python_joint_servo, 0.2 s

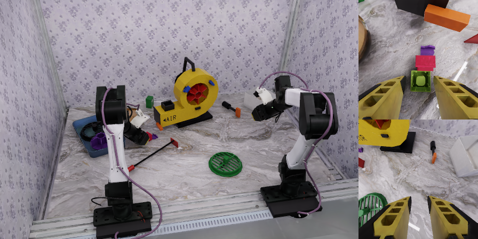R joints -9 72 46 -27 -24 -27, 330 -290 144, 61 29 -74, 42 -91 -2, 29. L joints -4 110 59 -12 28 42, 408 214 21, 38 -47 -80, -78 -63 0, 49. Camera -735 226 941, 80 -13 -58, -16 -99 0
right.servo_j([-0.163, 1.255, 0.804, -0.474, -0.412, -0.463])
right.gripper.move(0.029)
left.servo_j([-0.067, 1.925, 1.022, -0.205, 0.481, 0.739])
left.gripper.move(0.049)

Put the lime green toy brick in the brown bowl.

right.servo_j([-0.140, 1.194, 0.820, -0.628, -0.372, -0.499])
right.gripper.move(0.028)
left.servo_j([-0.067, 1.931, 1.021, -0.205, 0.486, 0.731])
